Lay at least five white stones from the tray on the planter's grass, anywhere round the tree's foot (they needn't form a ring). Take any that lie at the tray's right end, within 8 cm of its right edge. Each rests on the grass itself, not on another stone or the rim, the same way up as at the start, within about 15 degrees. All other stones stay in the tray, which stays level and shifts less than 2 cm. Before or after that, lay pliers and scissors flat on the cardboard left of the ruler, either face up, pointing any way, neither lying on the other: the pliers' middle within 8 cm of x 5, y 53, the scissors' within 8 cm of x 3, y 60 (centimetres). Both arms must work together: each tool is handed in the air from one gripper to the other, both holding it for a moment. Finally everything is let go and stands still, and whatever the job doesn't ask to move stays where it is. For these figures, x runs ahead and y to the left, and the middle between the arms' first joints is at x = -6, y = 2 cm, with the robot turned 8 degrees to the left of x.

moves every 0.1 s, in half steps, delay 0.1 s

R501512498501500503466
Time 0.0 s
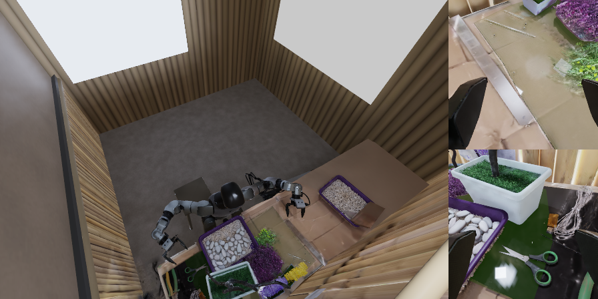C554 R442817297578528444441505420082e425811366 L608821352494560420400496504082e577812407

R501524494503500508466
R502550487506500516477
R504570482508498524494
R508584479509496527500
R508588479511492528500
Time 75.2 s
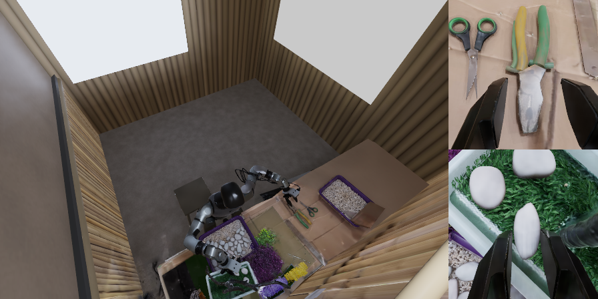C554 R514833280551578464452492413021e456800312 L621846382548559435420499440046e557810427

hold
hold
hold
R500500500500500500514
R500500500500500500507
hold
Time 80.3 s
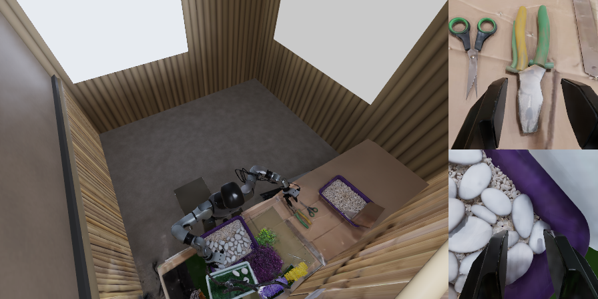C554 R491853292547585475476485404028e436802326 L621846382548559435420499440046e557810427

R508522493
R508518493
R508516493
R508514493
R508512493
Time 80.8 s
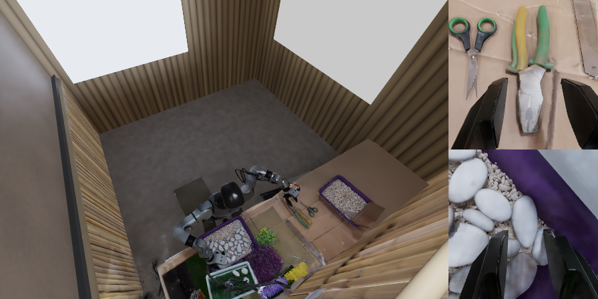C554 R493857291546585475476485404028e438806325 L621846382548559435420499440046e557810427

R507514495
R505512498
R500508500
R500508500
R500508500
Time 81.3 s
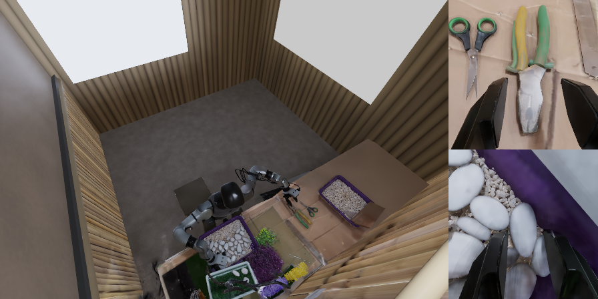C554 R494858290547584474477484404028e438807324 L621846382548559435420499440046e557810427

R500508500
R500508500
R500508500
R500508500
R500508500
R499508502
R499508502
R500508500
R500508500
R499508502
R500508500500500500485
R500508500500500500485
R497506496497502501490
R497506496497502501492
R497506496497502501492
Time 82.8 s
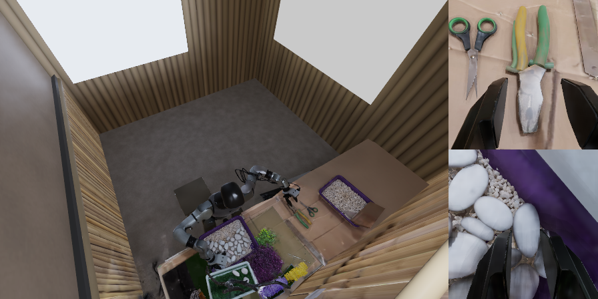C554 R494858290548584476477485404022e438807324 L621846382548559435420499440046e557810427

R497506496497502501492
R497500496
R497496496
R497480496
R498462499500504500490
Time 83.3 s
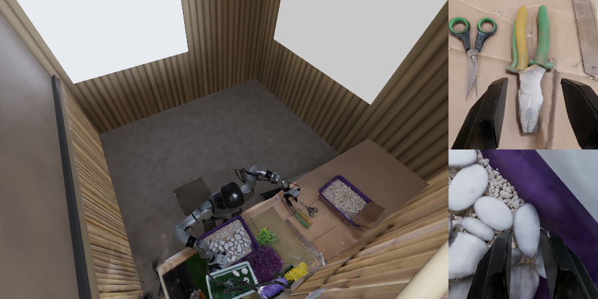C554 R494858290548584475477485404022e438807324 L621846382548559435420499440046e557810427

R501438503501506498490
R505424512503506495490
R515408523505506489490
R518398527506508487490
R522396515503510486490
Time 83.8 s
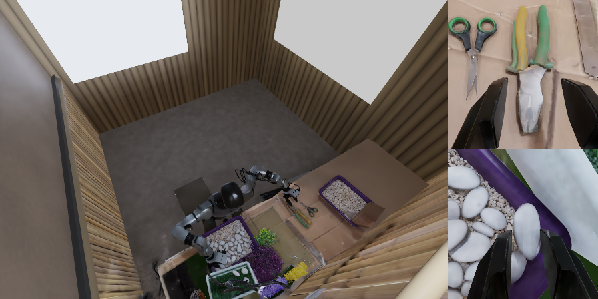C554 R494843291548583472472484405022e438800324 L621846382548559435420499440046e557810427

R521400503503514486490
R512424470501522485490
R507446450501526485490
R501480434502530487490
R498498435501528489490
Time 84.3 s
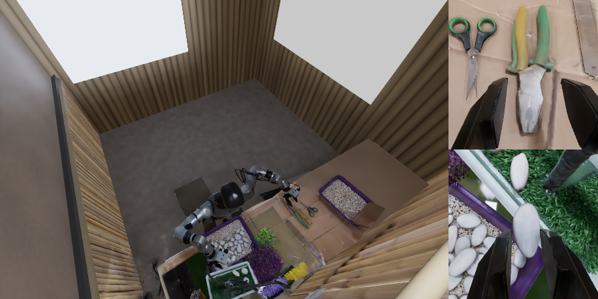C554 R498825286552577463458486411021e441795322 L621846382548559435420499440046e557810427

R497506447500524491490
R498508454495524491490
R501512465497522492490
R503514475499518493490
R506508483499514493490
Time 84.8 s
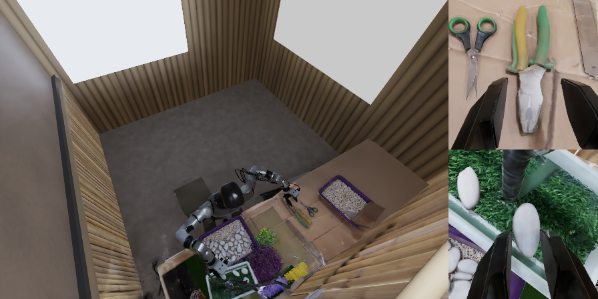C554 R496828276547575453441487420021e444798319 L621846382548559435420499440046e557810427

R507508490499510493490
R508510497501506494490
R509512500501504494490
R511508501
R513506502
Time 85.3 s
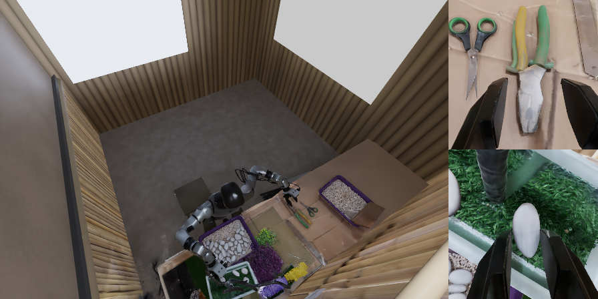C554 R495831273545574449435488425021e443800319 L621846382548559435420499440046e557810427

R513504502
R510502503
R508498502
R509496500
R506496501
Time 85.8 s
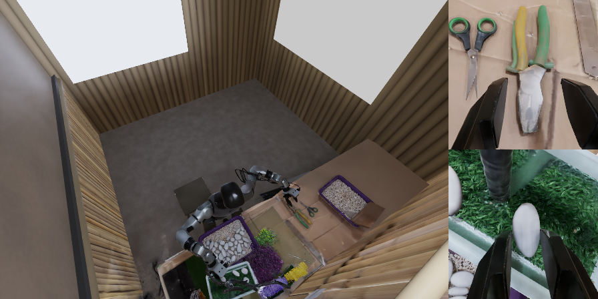C554 R496833274546573450435489425021e443801319 L621846382548559435420499440046e557810427

R506496501
R506496501
R506496501
R504496500
R503498499
R503496499
R503496499
hold
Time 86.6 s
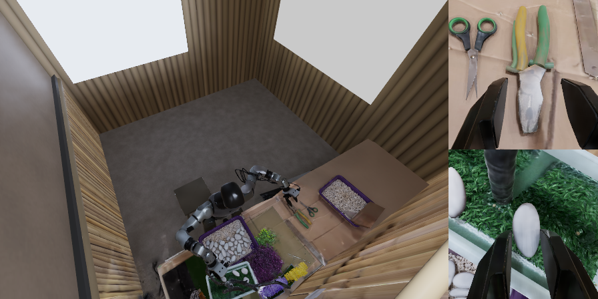C554 R497833274547573450435490425021e443801319 L621846382548559435420499440046e557810427

hold
hold
R500500500500502500515
R500500500500502500515
R499500502500500500512
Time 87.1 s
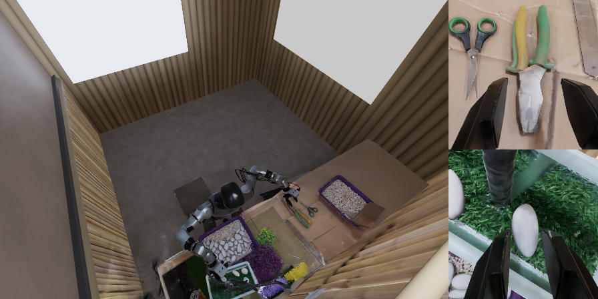C554 R497832273546572449434489425029e443801319 L621846382548559435420499440046e557810427

hold
hold
hold
hold
R497496501
R496488503
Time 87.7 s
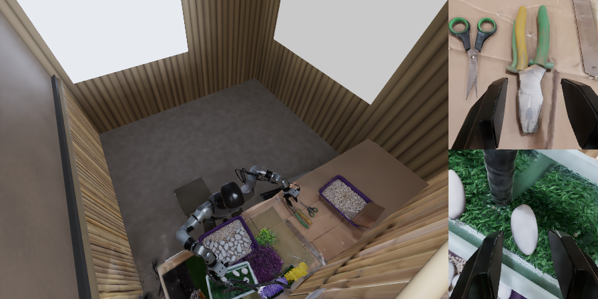C554 R497832274546572449435489425036e443801319 L621846382548559435420499440046e557810427

R494476508503498499500
R494468513504496495500
R502470523511486487500
R511474532514478480500
R523484549513472478500
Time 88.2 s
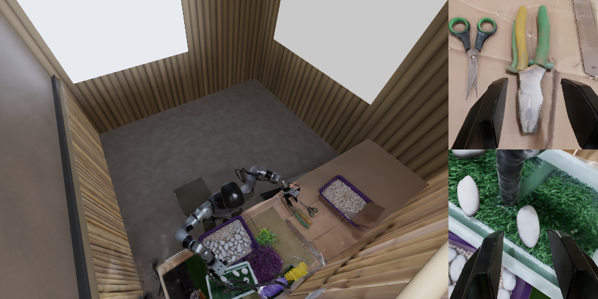C554 R497827277552572455438495421036e442799321 L621846382548559435420499440046e557810427

R530490557511470478500
R536500573506464478500e479516521
R533504578502464481500e477520524
R521498553497476488500
R512496548492474494500
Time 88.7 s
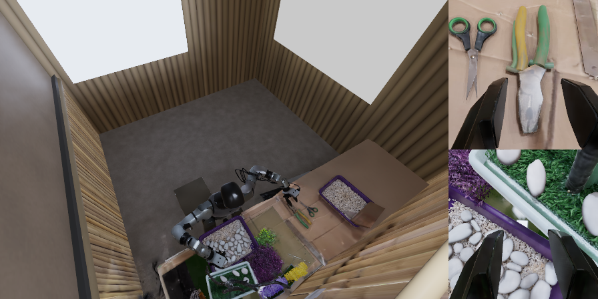C554 R501829291570567476458511410036e437801326 L621846382548559435420499440046e557810427

R500512555493470496500
R494516544494478499500
R489510541488474501500
R478514545487468505500
R479516534488476505500
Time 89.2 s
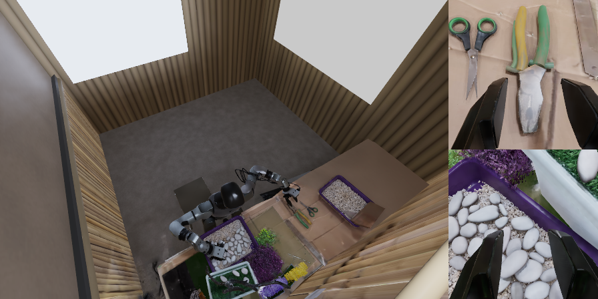C554 R500833302574566488475511404036e432802332 L621846382548559435420499440046e557810427

R474512530484472506500
R463522535486468511500
R464524527490476511500
R460520523485474513500
R453528528488468516500
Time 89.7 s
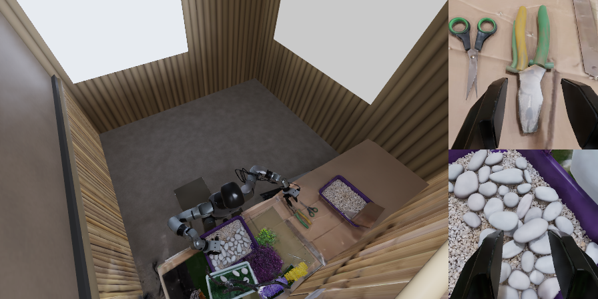C554 R494838310572570499495504400036e428807339 L621846382548559435420499440046e557810427

R458526522490476515500
R457522519488472516500
R449530526489468519500
R437538529488464525500
R444532524486466524500
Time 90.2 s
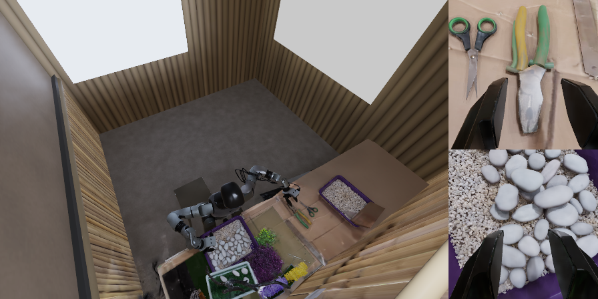C554 R484843316562578509516499401036e426808346 L621846382548559435420499440046e557810427

R455524518489472519500
R462522515492478516500e496478518
R467520513495480515500e496472513
R472516511496482513500
R479512506496488509500
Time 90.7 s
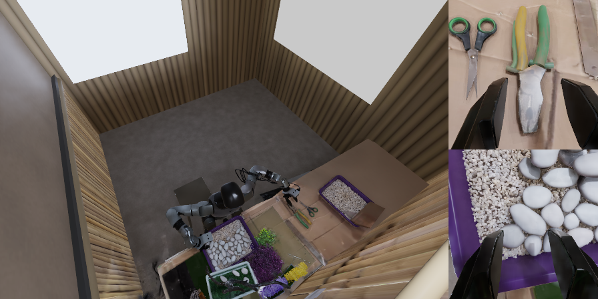C554 R475848320549586515536495407036e425805351 L621846382548559435420499440046e557810427

R480514510498490508500
R482512509501494507500
R482512509501494507500e499476506
R481512511500492509500e500472504
R484512510498492508500
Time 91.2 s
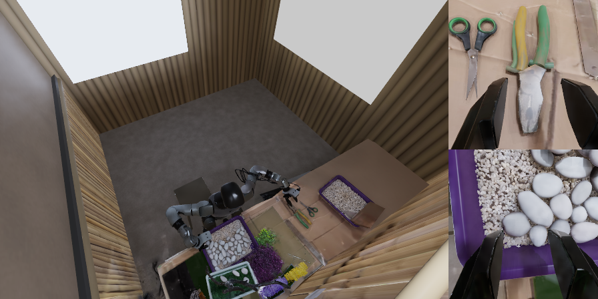C554 R472849321543589516543495410036e425804352 L621846382548559435420499440046e557810427

R492506503
R492506503
R494506504
R495506506
R495506506
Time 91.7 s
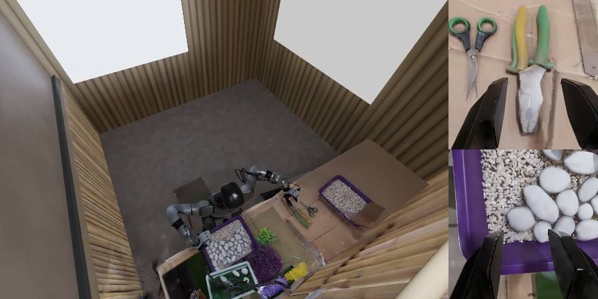C554 R471850321541590515547494412036e424801353 L621846382548559435420499440046e557810427

R495506506
R496504505
R496504503
hold
hold
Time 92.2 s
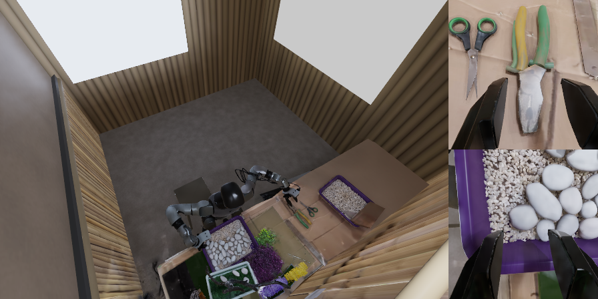C554 R471850322540590516546495411036e424801353 L621846382548559435420499440046e557810427

hold
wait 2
R503510499
R504518500
R508524502
R508524502
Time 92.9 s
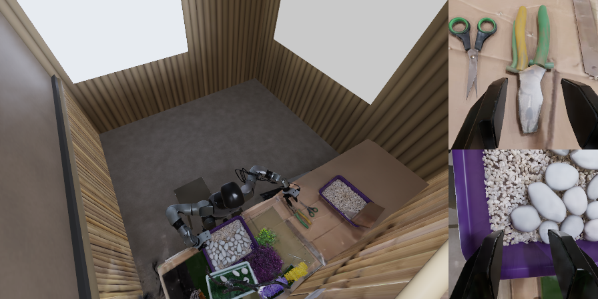C554 R471852322540590517545496411036e425801352 L621846382548559435420499440046e557810427

R508520502
R506518501
R506514501
R506514501
R508514502
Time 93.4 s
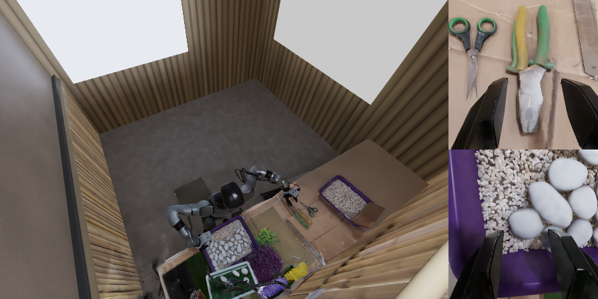C554 R472857322540590516545496411036e425801351 L621846382548559435420499440046e557810427

R506510501e503488488
R500508500e503490490
R498504499
R498504499
R498504499
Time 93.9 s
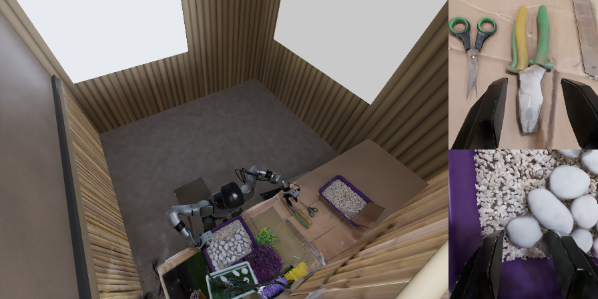C554 R473858322541590516548494413036e425800349 L621846382548559435420499440046e557810427

R497504501
R496502500
R496502500
R496502500
R496502498
R496502498
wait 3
R496502498502502501485
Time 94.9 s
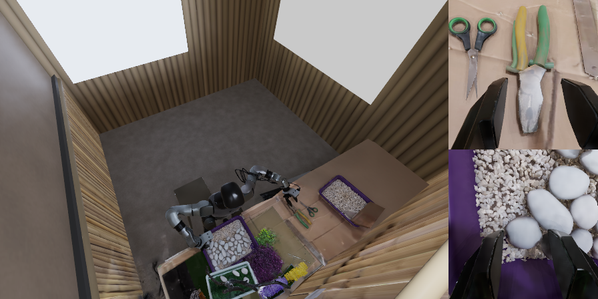C554 R474858322541590516547494412036e425800349 L621846382548559435420499440046e557810427

R496502498502502501485
R497502501502500501490
R497502501501500503492
R498502499499500502492
R498500499499500502492
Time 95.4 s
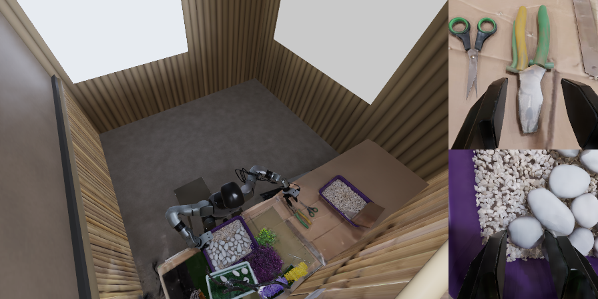C554 R473858322541590517547495412030e425800349 L621846382548559435420499440046e557810427

R498496499
R498490499
R500480500500500496490
R505470498498500490490
R511464492494500477490
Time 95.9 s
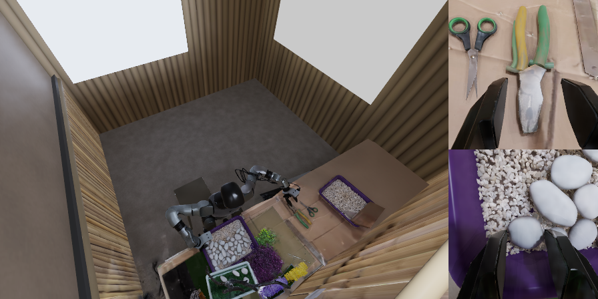C554 R472857322540590516544497410030e425800350 L621846382548559435420499440046e557810427

R515460487492502467490
R520456477490502457490
R522452468489502454490
R527444453485500453490
R528442447488500452490
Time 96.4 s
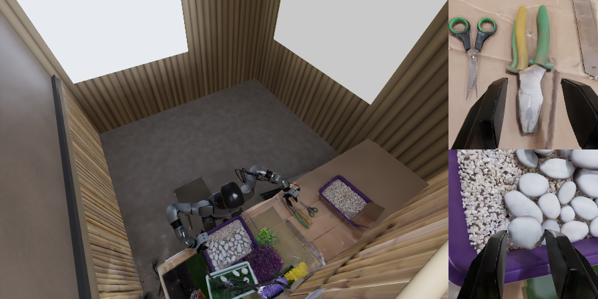C554 R473850317561579509536482409029e424805355 L621846382548559435420499440046e557810427

R532436435487500454490
R532434431488502456500
R531434426487502463500
R500500500500500500500
R500500500500500500500
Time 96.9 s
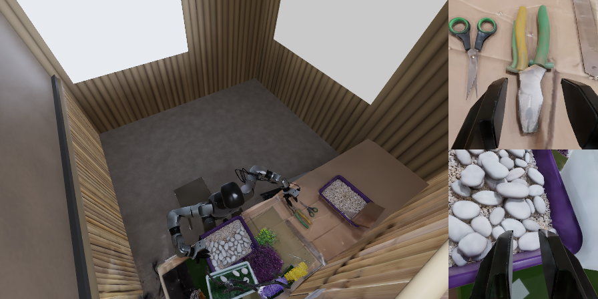C554 R478839303580560501526466409019e426810348 L621846382548559435420499440046e557810427

R503494504
R517470479486496491500
R510486498496496494500
R509486500495496496500
R509486500495496496500
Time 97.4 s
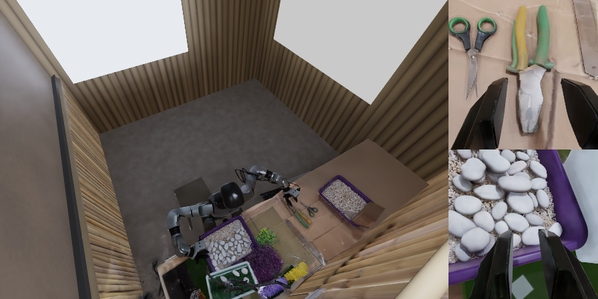C554 R477841303579562500525469408019e426809348 L621846382548559435420499440046e557810427

R509486500494496495500e500508500
R509486500494496495500e500508500
R504492500
hold
hold
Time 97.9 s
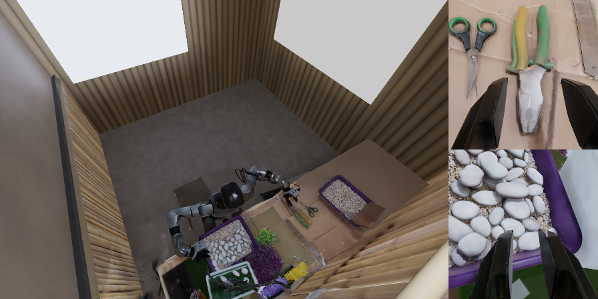C554 R479839303580560500526466410019e426809348 L621846382548559435420499440046e557810427

hold
hold
R499506502502498505523
R500512504504496511523
R495526515509496522515
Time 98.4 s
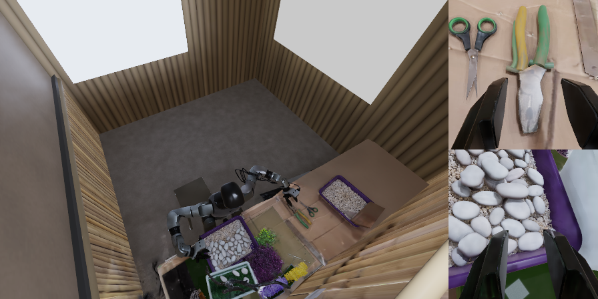C554 R479839303580560501527466410034e426809348 L621846382548559435420499440046e557810427

R493536523514496531500
R493528519510498525500
R493518514507500521500
R490516515506502519500
R491514518506502519500
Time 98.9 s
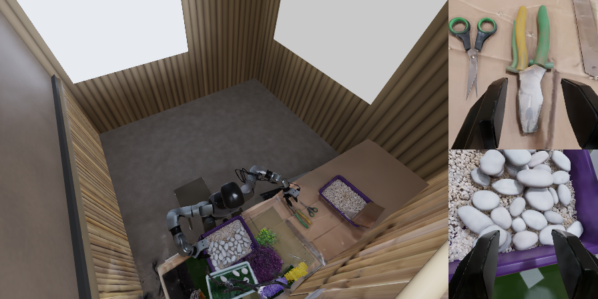C554 R478844307569572508534478409042e426805347 L621846382548559435420499440046e557810427

R493512514504502515500
R492510512505502513500
R492510512505502513500
R491510514505502513500
R492508512504502511500
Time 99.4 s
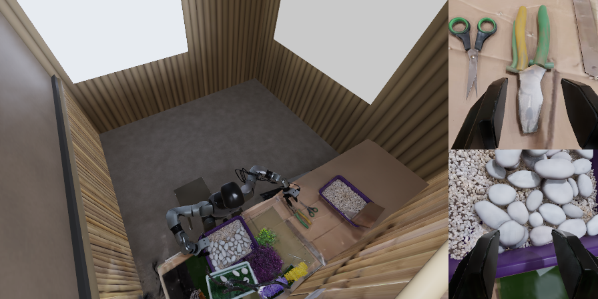C554 R476846311561579511535486408042e425803348 L621846382548559435420499440046e557810427

R493506505501500507500
R495504502
R496504500
R497502501
R496502500
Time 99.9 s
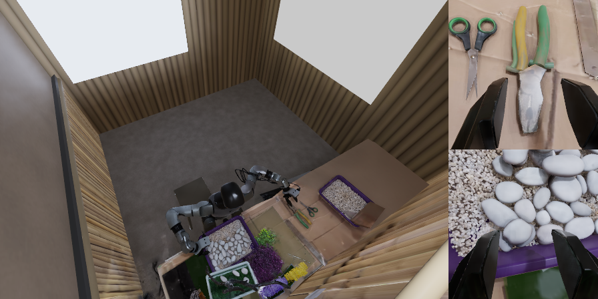C554 R476846312558580512536487408042e425802348 L621846382548559435420499440046e557810427

R496504500
R496504498
hold
hold
hold
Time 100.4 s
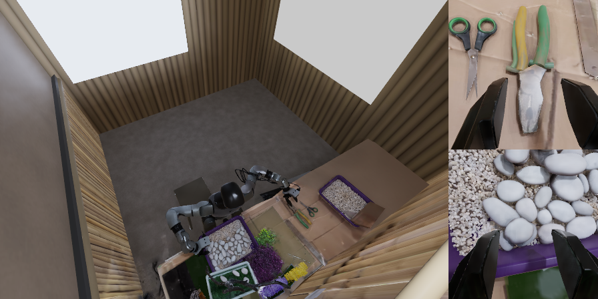C554 R476847313558581512536488408042e425802348 L621846382548559435420499440046e557810427

hold
R500506500502502501500
R501512503
R501522503503504504500
R503526504
R501526503503502504500
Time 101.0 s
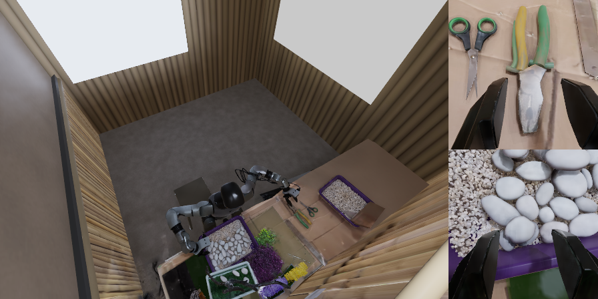C554 R475849312557581511534489407042e425802348 L621846382548559435420499440046e557810427

R502518505
R503514504
R505514503
R507516504502500501500
R505514503
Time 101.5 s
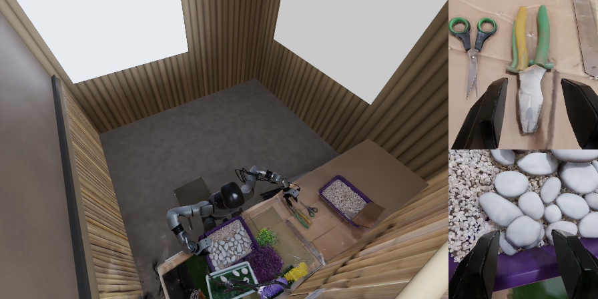C554 R476853313556582512534490406042e426802347 L621846382548559435420499440046e557810427

R505512503
R505510503
R504506502
R501504503
hold
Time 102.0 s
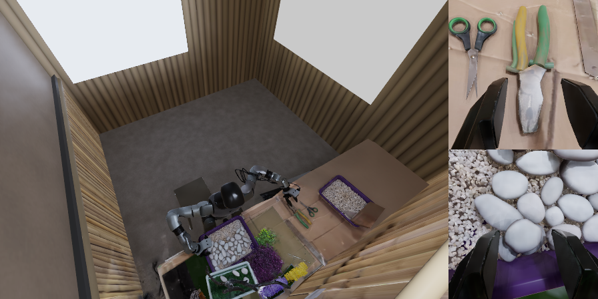C554 R477855313556582512533491406042e426802346 L621846382548559435420499440046e557810427

hold
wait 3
R499502502501500503478
R499502502501500503478
R499500502500500500486
R500500500500500500489
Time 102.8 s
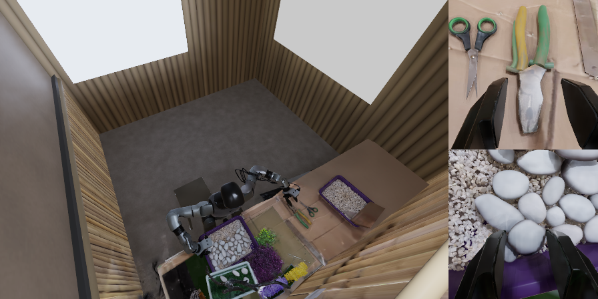C554 R477855313556582512533491406032e426802345 L621846382548559435420499440046e557810427

R500500500500500500489
R500500500500500500489
R500494500
R500490500
R501478498500500496490
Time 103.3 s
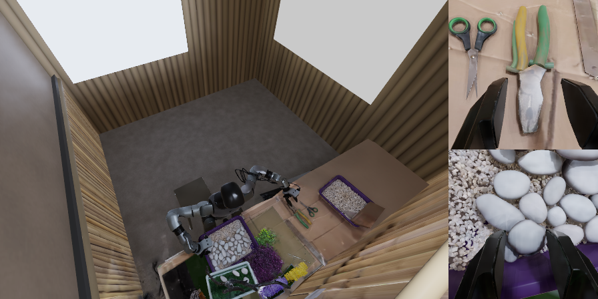C554 R477855314555582512533491406032e426802346 L621846382548559435420499440046e557810427

R504468495498500490490
R509462491496498476490
R513458486496498462490
R517450475495500455490
R520444468494502453490
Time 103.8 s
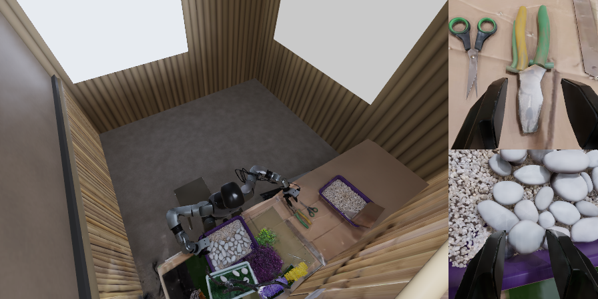C554 R477850312565575511532487406032e425805348 L621846382548559435420499440046e557810427

R524434451493504454490
R525428439492506456490
R526426428493510463490
R525428426495512469490
R522436422497516479490
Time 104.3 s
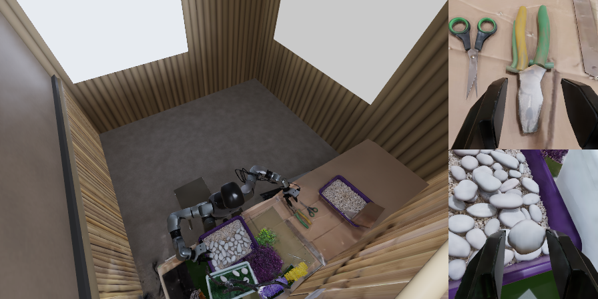C554 R482836300584554504522472406032e427809343 L621846382548559435420499440046e557810427

R521442421499518484490
R517454419499520493490
R516460421499520497490
R508478448501514498490
R504488446502516505490
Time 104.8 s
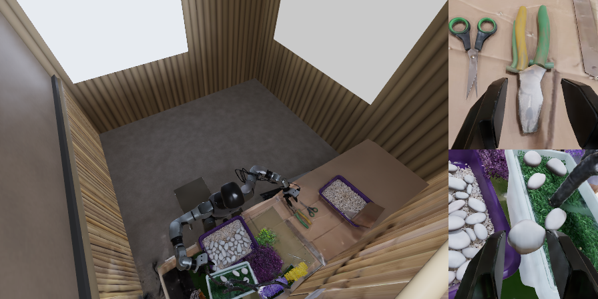C554 R487825283588547493509469406032e432808332 L621846382548559435420499440046e557810427

R507490436502518510490
R508488448500514509490
R500508453506518516490
R498512454506520519490
R503504457505518518490
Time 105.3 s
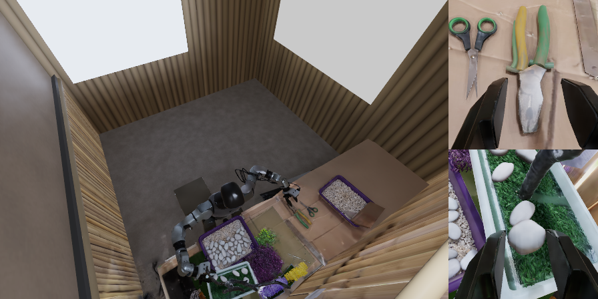C554 R488825273583553485501472404032e437807326 L621846382548559435420499440046e557810427

R499516466506516519490
R499520475508514520490
R499520479506512519490
R498510486503508512490
R500506491501506507490
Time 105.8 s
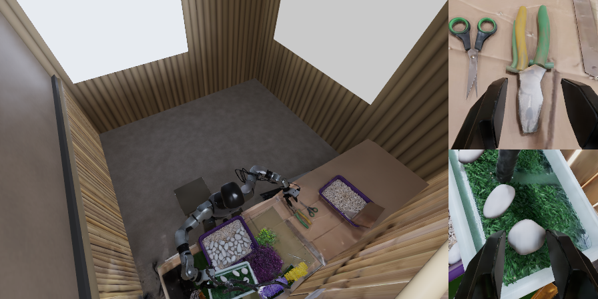C554 R488829267573566481494478403032e441806321 L621846382548559435420499440046e557810427

R503502495
R505502494496502503490
R507500495496500503490
R506500496
R506502496
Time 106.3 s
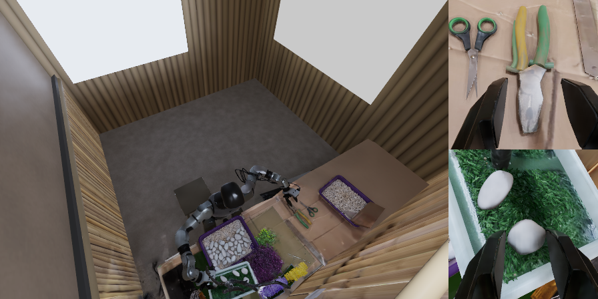C554 R487832266569569480492479402032e442806320 L621846382548559435420499440046e557810427

R506500496
R506500496
R506500496
R506500496
R506500496
R506500496
R506500496
R506500496
R506500496
R506500496
R506500496
R505500498
R504500497
R506500496498500499514
R506500496498500499508
R504498497498500499505
